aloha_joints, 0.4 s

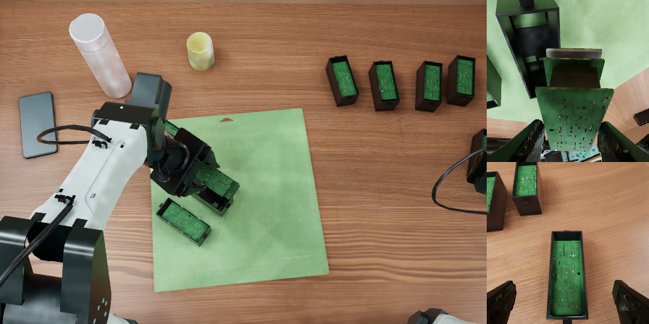R joints -37 85 32 16 -14 -12, 325 -450 93, 76 -26 -59, -33 -94 -1, 75. L joints -10 99 66 -53 33 -61, 296 107 117, -2 -52 -85, 77 -55 32, 34. Camera 45 49 863, 35 -1 -94, -2 -100 1
[-0.178, 1.725, 1.154, -0.928, 0.574, -1.059, 0.36, -0.649, 1.482, 0.557, 0.273, -0.246, -0.209, 0.79]

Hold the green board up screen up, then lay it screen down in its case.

[-0.168, 1.752, 1.154, -0.932, 0.585, -1.057, 0.24, -0.649, 1.482, 0.557, 0.273, -0.246, -0.209, 0.80]
